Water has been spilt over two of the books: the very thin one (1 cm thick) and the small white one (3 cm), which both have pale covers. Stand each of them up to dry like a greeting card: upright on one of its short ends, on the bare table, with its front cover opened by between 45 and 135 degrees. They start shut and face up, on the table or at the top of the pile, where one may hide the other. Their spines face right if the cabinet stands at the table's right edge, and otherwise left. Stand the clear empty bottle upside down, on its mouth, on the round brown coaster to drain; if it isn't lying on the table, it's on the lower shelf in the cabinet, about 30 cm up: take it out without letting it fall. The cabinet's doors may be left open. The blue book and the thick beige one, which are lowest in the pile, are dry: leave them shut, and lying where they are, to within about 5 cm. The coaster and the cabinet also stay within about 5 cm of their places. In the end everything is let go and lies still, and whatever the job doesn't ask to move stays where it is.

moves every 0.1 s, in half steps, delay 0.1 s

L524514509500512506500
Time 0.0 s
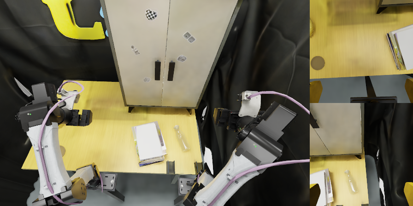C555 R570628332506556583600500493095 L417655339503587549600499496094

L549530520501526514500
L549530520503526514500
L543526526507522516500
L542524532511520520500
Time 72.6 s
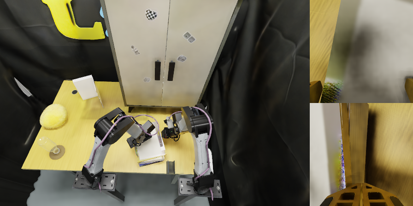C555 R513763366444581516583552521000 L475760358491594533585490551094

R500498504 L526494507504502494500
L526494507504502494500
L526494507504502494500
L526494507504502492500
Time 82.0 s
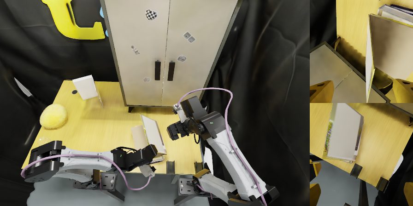C555 R529670336481589541589499545094 L494714322545573551426563475067

L471518513507498512500
L469520513507496512500
L472516511506496510500
L480506511504496506500
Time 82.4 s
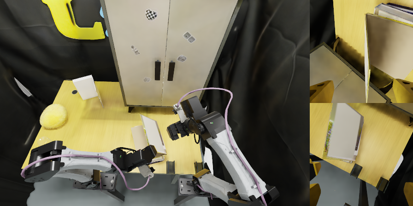C555 R529670336481589541589499545094 L491717322543574551424560477067

L490500508
L494496506
L498498502
hold
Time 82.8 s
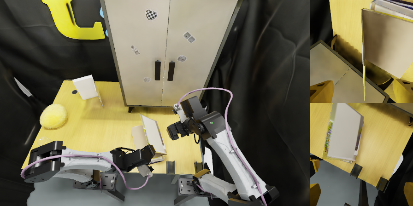C555 R529670336481589541589499545094 L490717323542574553424560477067

hold
hold
L513520513
L525540527500498498500
L540558538500500498491
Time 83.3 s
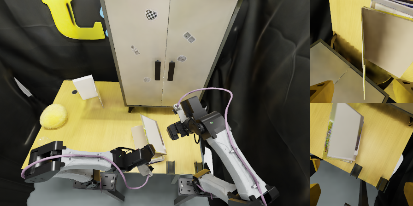C555 R529670336481589541589499545094 L490719325539574554423559475067

L552560540500502494491
L562552541501506488484
L568546543501506484488
L566530537501508482485
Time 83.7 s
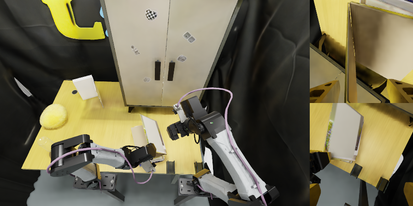C555 R529670336481589541589499545094 L493732332534577555421554473047

L563516531503508482491
L559494519503508482490
L549488512503508484495
L536488504501506486500
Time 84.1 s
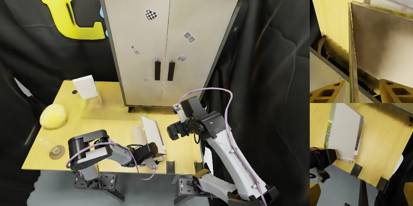C555 R529670336481589541589499545094 L497735336537575555422558475034

L528492501500504490500
L524496499498504492500
L522498499498504494500
L520498499498504494466
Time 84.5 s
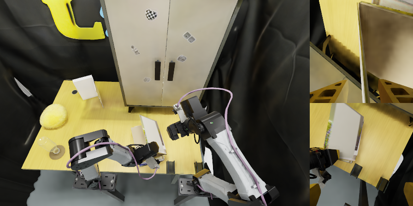C555 R529670336481589541589499545094 L499735336539574555423559475034

L514498499498502496466
L508498498500502498487
L504498498
hold
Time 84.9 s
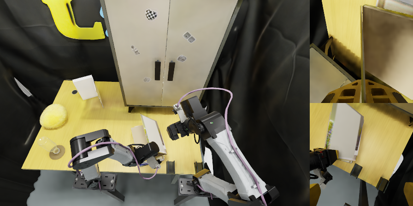C555 R529670336481589541589499545094 L500734336541573555424560476002

hold
L502468498496500492499
L502438500491500488499
L488408505487494479499
L478388511487486469499
L465386516486480461499
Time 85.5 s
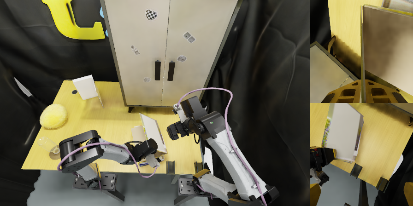C555 R529670336481589541589499545094 L499727337544573553428563473002

L455394514484478457499
L449400512482476455499
L444406509480476455499
L446408506480478453499
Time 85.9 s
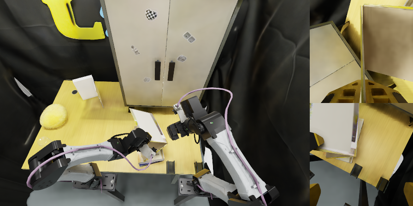C555 R529670336481589541589499545094 L490706342552564556451576459002

L448406506480478453499
L452400508482478451499
L457388512484478447499
L463374516487478445499
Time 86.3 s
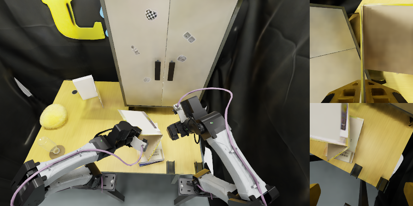C555 R529670336481589541589499545094 L481698344555561557470578445002

L465360518491478440499
L465356520495478440499
L461354520495476438499
L449366518499474442499
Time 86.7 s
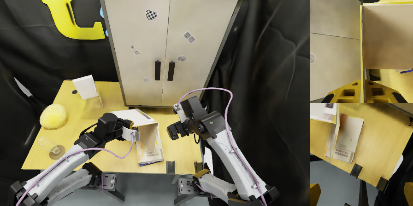C555 R529670336481589541589499545094 L471682348557553563502576435002

L439378517502472446499
L429404515506472456499
L427422513508472464499
L442438509509478472499
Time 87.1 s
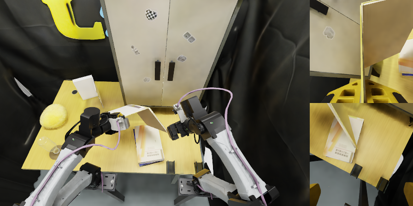C555 R529670336481589541589499545094 L459673352553546571528570434002

L444446507511480475499
L440450507515480477499
L430452509517478479499
L427462513517476483499
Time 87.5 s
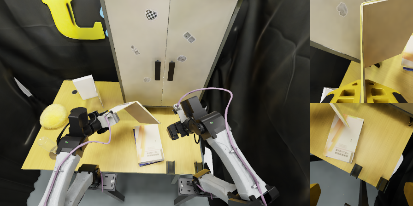C555 R529670336481589541589499545094 L444672354542543580548564440002

L433478515515480485499
L437490515513482485499
L439498517515482487499
L441496523518482489499
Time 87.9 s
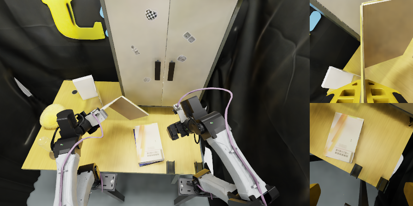C555 R529670336481589541589499545094 L431674356531543585561559448002

L441496527520482491499
L439498531520484491499
L437500531522482493499
L441500533522484495499
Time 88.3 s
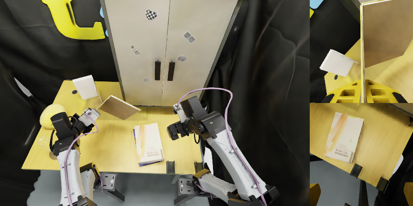C555 R529670336481589541589499545094 L418683359519544588574552457002

L461488528524490499499
L467480526526492501499
L469474525526494503499
L467476524524494503499
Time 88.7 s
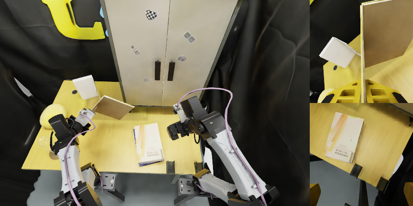C555 R529670336481589541589499545094 L411689361513544589579550464002

L473478521522494503499
L479474519520496503499
L485470517520498505499
L483470517520498505499
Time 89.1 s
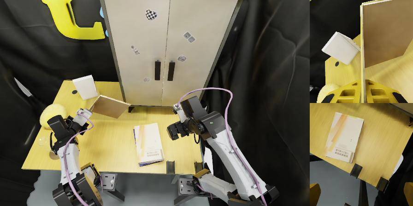C555 R529670336481589541589499545094 L407691363510543590581548468002

L483472515520498505499
L483474515518496505499
L485474513518496505499
L489470513518498505499
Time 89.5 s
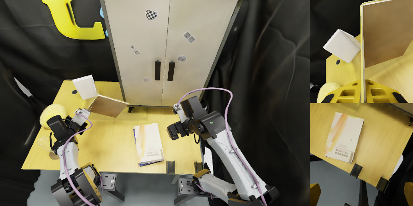C555 R529670336481589541589499545094 L405693363508543590582548470002

L490468510518498507499
L492466510518500507499
L494466508516500507499
L494466508516500507499
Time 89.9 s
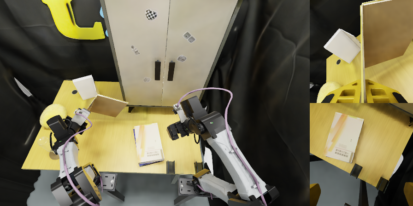C555 R529670336481589541589499545094 L405693364507542590583548471002

L494468508516500507499
L496468508516500507499
L498472506514502505499
L500476504510502506499
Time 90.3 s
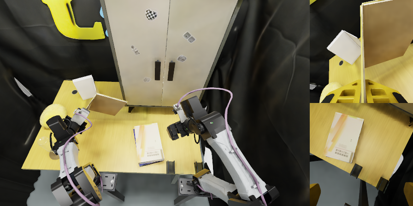C555 R529670336481589541589499545094 L404691365506538592582550474002

L502484502506502504499
L504492502
hold
hold
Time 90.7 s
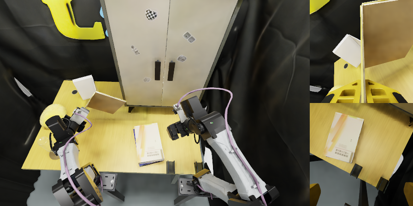C555 R529670336481589541589499545094 L404689365505536593581553475002

hold
hold
hold
hold
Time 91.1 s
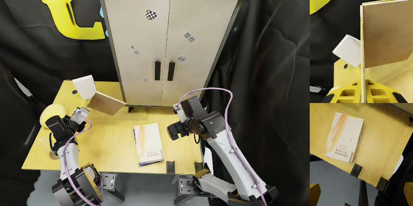C555 R529670336481589541589499545094 L404689365506535593581553475002

hold
L506528498495500488499
L514554495493500480499
L520578493491500470499
L524590491488500466499
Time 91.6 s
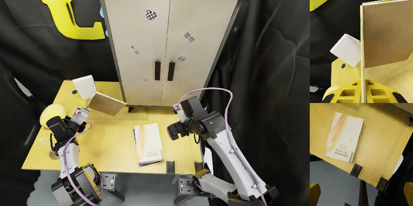C555 R529670336481589541589499545094 L404692365507537593584548475002

L516576495493500468499
L506556502497502472499
L488540511501502474499
L475534513503502476499
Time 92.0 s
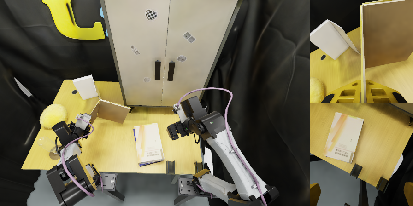C555 R529670336481589541589499545094 L407707363514543589591530471002

L465532514503500478499
L463526516503502478499
L463516520505506480499
L463512524507508480499
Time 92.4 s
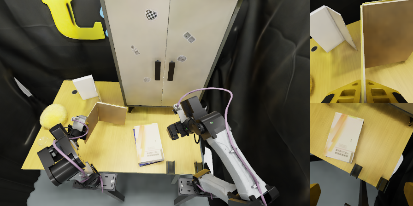C555 R529670336481589541589499545094 L400715365516544588595517474002

L479502517507508486499
L486508511503508484499
L492512506501508482499
L488520507499508478499
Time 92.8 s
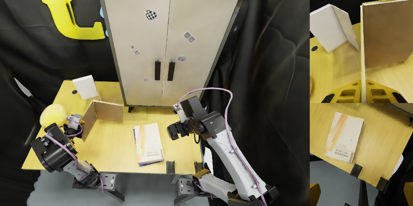C555 R529670336481589541589499545094 L395716367518541589596514474002

L494518502499506482499
L500516500499506484499
L504512500499508484499
L502514500499508482499
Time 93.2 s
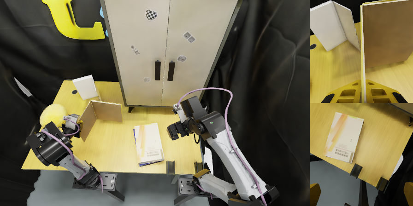C555 R529670336481589541589499545094 L391719369520540589596510474002

L500516500499506482499
L502518496497506482499
L504520496497506480499
L506514496497506482499
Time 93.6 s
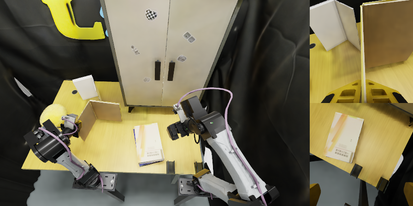C555 R529670336481589541589499545094 L389720370521540589596507474002

L512512495497506484499
L516510493497508484499
L518510491497508484499
L520512491497508484499
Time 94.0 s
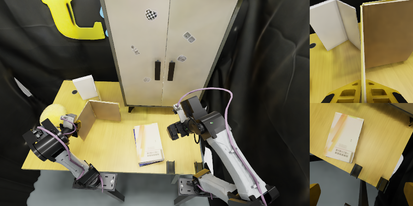C555 R529670336481589541589499545094 L388720370521539589596507474002

L520514489495506484499
L520514491495506486499
L516510491495504488499
L510506496498502494499
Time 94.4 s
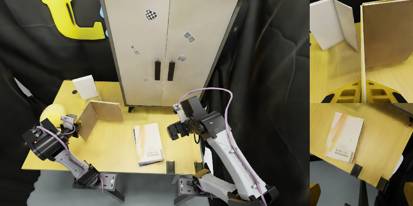C555 R529670336481589541589499545094 L389721369525539589596502472002

L504502498
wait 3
L500508500
L500514498
L500514500
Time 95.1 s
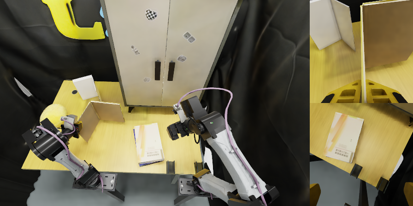C555 R529670336481589541589499545094 L390722369526539588596499472002

L498512500
L498512500
L498510500
L498512500
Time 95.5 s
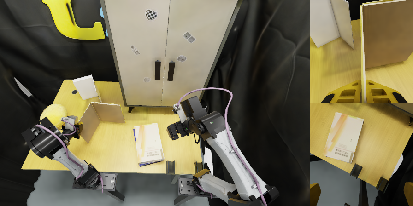C555 R529670336481589541589499545094 L390725369527540588596498472002

L500512500
L500512500
L502514498
L502514498
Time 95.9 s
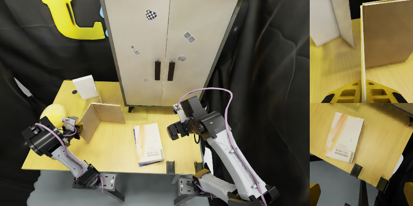C555 R529670336481589541589499545094 L390727369527540588596499472002

L502514498
L504516496
L504516496
L502518496
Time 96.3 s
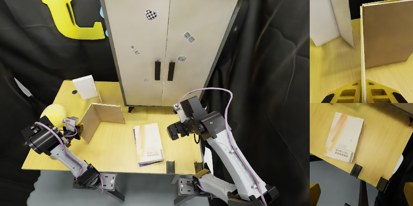C555 R529670336481589541589499545094 L390728370527538588596499471002

L502518494
L500518494
L498518492496496502499
L498516492494494502499
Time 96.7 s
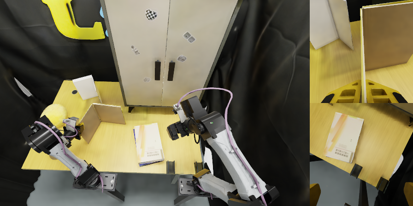C555 R529670336481589541589499545094 L391728370529536589595499469002

L498518492494494502499
L498518492494494502499
L498516492494494502499
L498516494494494502499
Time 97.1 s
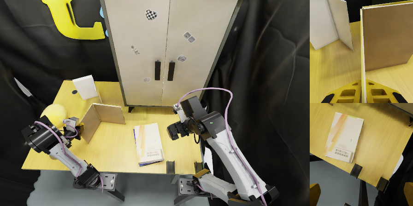C555 R529670336481589541589499545094 L391728370529536589595500469002

L500500500500500500499
hold
hold
hold
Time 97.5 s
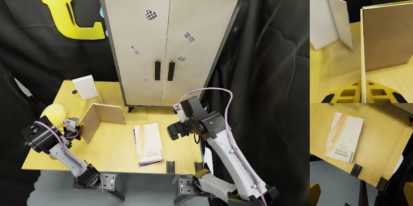C555 R529670336481589541589499545094 L391728370528535589595500470002

L500500500500500500518
L500500500500500500518
L500500500500500500513
hold
hold
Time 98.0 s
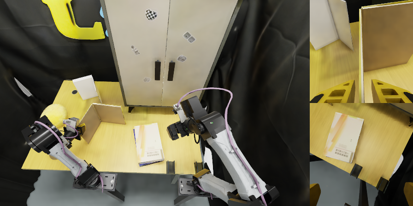C555 R529670336481589541589499545094 L391728369529535589595500470018

hold
L500498500500500500519
L500498500500500500519
L500498500500500500510
hold
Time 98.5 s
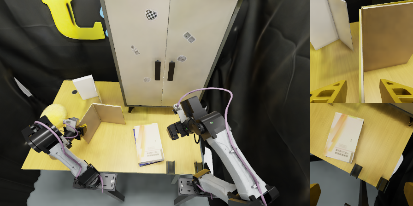C555 R529670336481589541589499545094 L391728369529535589595500470037

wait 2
L493492482500500500507
L488484464500500500507
L481474443500500500505
L485466431
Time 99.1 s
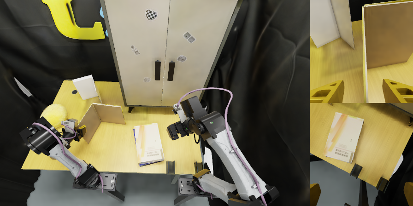C555 R529670336481589541589499545094 L388727365526536590596500472044

L492468422500506500500
L496470420500508498500
L503456432500510496510
L511442439500512494510
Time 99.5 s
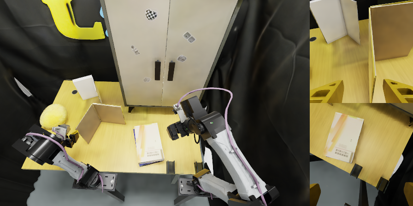C555 R529670336481589541589499545094 L381722353523536590597502475049

L522412463502512494525
L529388479502510492521
L534370490502508490531
L528364495499506488521
